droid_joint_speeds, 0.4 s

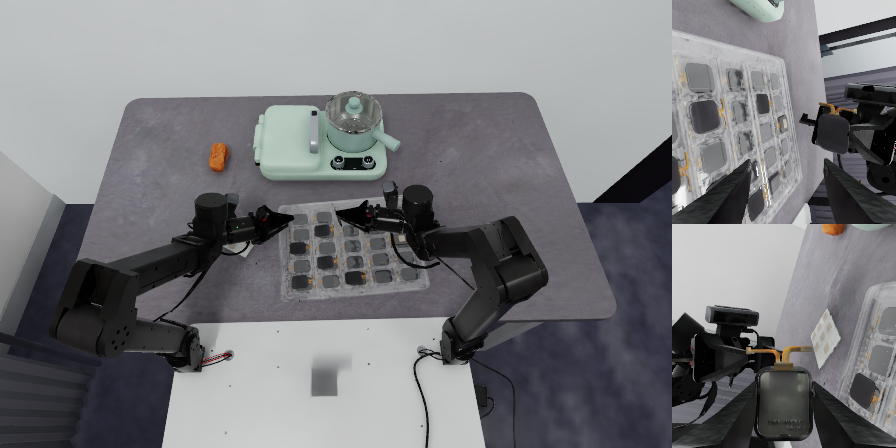R joints 20 94 32 47 -57 57, 295 -49 148, 22 96 -15, 28 -21 -94, 33. L joints -17 78 28 23 47 -53, 283 84 141, 35 -88 -33, -11 -39 92, 45. Camera -145 -11 916, 48 -3 -88, -3 -100 2

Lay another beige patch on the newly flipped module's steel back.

[-0.21, -0.04, 0.43, -1.73, -0.27, -1.74, 0.70, 0.14, -0.08, 0.24, -1.01, -0.21, 0.97, 0.48]
